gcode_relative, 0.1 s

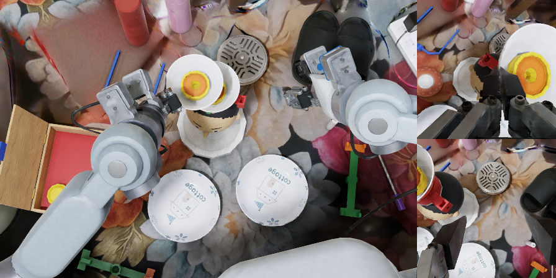R 408 -188 392, 48 13 -87, 26 -97 -1, 63. L 445 63 407, 53 -29 -80, 9 -92 39, 2. Camera 118 64 1436, 21 -5 -98, -24 -97 0

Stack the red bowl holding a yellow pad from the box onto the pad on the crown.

T1 G91 G1 X0.0 Y0.0 Z0.0 A0.0 B0.0 C0.0 S63.4
T2 G91 G1 X0.5 Y-9.9 Z-6.3 A-0.8 B-0.4 C-1.1 S0.0
